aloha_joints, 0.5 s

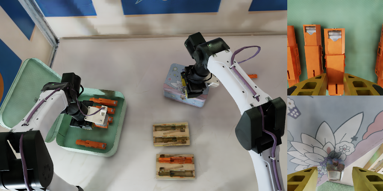R joints 25 137 131 -78 -15 101, 426 -62 93, -3 29 -96, -97 -25 -4, 39. L joints 5 99 67 -59 10 103, 299 300 57, -1 -18 -98, -99 13 -1, 18. Camera 11 7 856, 45 11 -89, 5 -99 -10
[0.083, 1.729, 1.170, -1.034, 0.182, 1.802, 0.19, 0.432, 2.383, 2.284, -1.364, -0.268, 1.766, 0.42]

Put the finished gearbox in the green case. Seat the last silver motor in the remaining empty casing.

[0.073, 1.759, 1.153, -1.012, 0.191, 1.796, 0.05, 0.432, 2.383, 2.285, -1.365, -0.268, 1.766, 0.42]
